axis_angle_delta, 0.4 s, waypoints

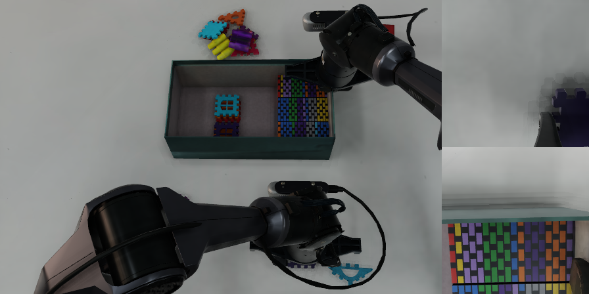R 448 -91 77, 24 -1 -97, -1 -100 0, 2. L 156 -34 25, 0 0 -100, 0 -100 0, 47. Camera -12 24 856, 40 9 -91, 3 -100 -8

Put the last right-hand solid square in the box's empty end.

right rotation: -0.16 0.39 0.91 0.2; gripper: 0.0
left position: 1.3 0.6 4.5; rotation: -0.56 -0.24 -0.79 1.1; gripper: 3.5
